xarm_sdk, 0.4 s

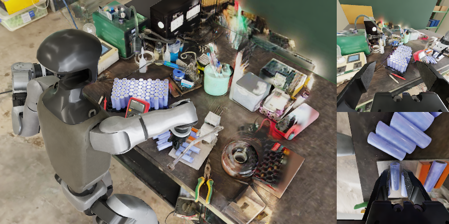R 266 -129 26, -2 8 -100, 99 15 -1, 25. L 166 279 217, 90 -36 -25, -36 -93 3, 82. Camera -266 -571 1030, 47 44 -76, 68 -74 0
right.set_servo_cartesian([266.3, -129.1, 26.1, -179.4, -4.5, 98.7])
right.set_gripper_position(263)
left.set_servo_cartesian([165.7, 279.2, 216.5, 172.1, -75.4, -13.5])
left.set_gripper_position(850)

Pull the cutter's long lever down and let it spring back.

right.set_servo_cartesian([265.1, -129.5, 32.6, -179.0, -4.6, 98.6])
right.set_gripper_position(230)
left.set_servo_cartesian([165.7, 279.1, 216.6, 172.1, -75.4, -13.5])
